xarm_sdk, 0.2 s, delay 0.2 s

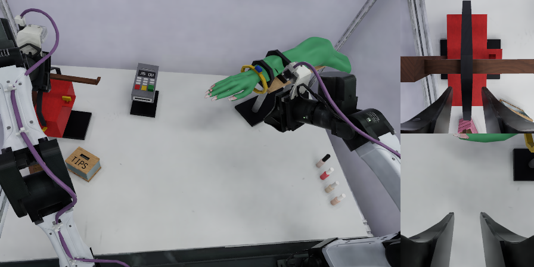R 345 -158 291, 70 41 -58, 50 -87 0, 33. L 486 454 225, 73 -8 -68, -12 -99 0, 37. Camera -118 200 859, 56 -21 -80, -11 -98 18
right.set_servo_cartesian([344.7, -157.9, 290.9, -179.9, -54.4, 29.9])
right.set_gripper_position(317)
left.set_servo_cartesian([485.6, 454.4, 225.4, -179.6, -46.9, -7.0])
left.set_gripper_position(358)

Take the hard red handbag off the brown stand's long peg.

right.set_servo_cartesian([345.0, -157.8, 290.7, -179.9, -54.4, 29.9])
right.set_gripper_position(321)
left.set_servo_cartesian([485.2, 455.0, 223.3, -179.6, -46.6, -6.7])
left.set_gripper_position(310)
